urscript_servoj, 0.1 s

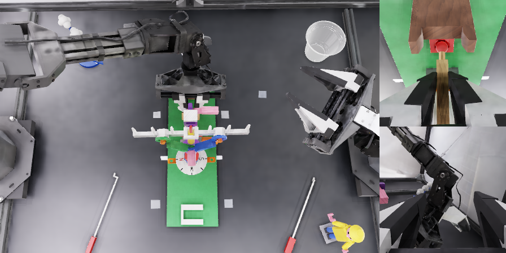R joints 16 -32 75 -131 69 134, 70 -184 279, 48 85 21, 83 -51 20, 45. L joints 22 37 -14 -24 78 -59, 98 -4 60, -43 0 -90, -2 -100 1, 11. Camera -156 -7 800, 29 1 -96, -1 -100 -1
servoj([0.2856, -0.5617, 1.3048, -2.2935, 1.2017, 2.3336]) # right
rq_move(66) # right
servoj([0.3759, 0.6474, -0.2421, -0.4148, 1.3575, -1.0332]) # left
rq_move(210) # left

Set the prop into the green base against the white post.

rq_move(63) # right
servoj([0.3813, 0.6553, -0.2335, -0.4183, 1.3431, -1.0297]) # left
rq_move(255) # left
